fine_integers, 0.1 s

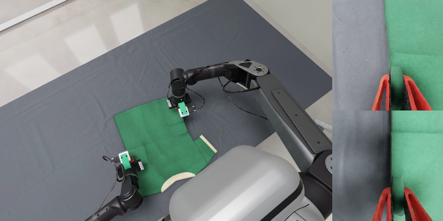R 449 -174 38, -18 5 -98, 29 96 -1, 12. L 379 157 33, 63 -21 -75, -29 -96 2, 12. Camera 218 67 926, 27 -19 -94, -58 -82 0
44912,-17428,3801,-4410,-29189,-288,1167,37904,15676,3270,28000,-3960,10541,1217

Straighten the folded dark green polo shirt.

43816,-18507,3598,-5057,-29029,-85,0,38424,15090,3290,27854,-4607,10456,0
